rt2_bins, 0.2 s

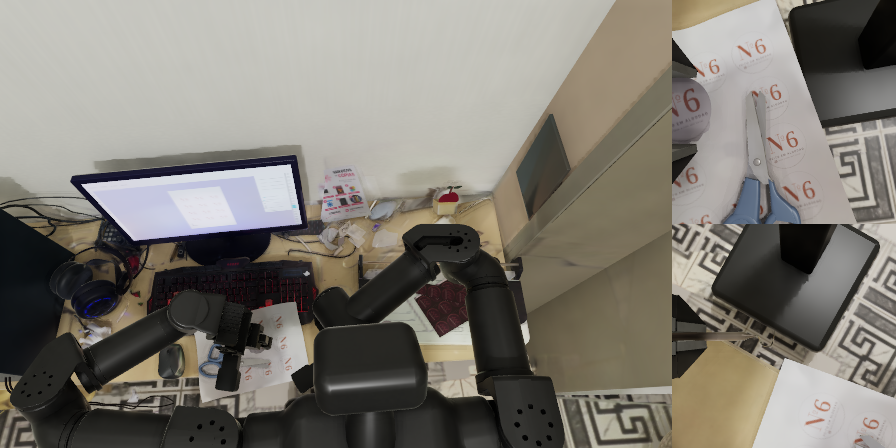R 158 41 75, -5 9 -99, 87 49 1, 6. L 224 252 89, -1 -9 -100, 18 98 -9, 50. Camera 28 35 1166, 44 -1 -90, -6 -100 -2

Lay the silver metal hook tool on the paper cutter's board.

0 128 128 127 128 128 128 255 128 128 128 128 128 128 161
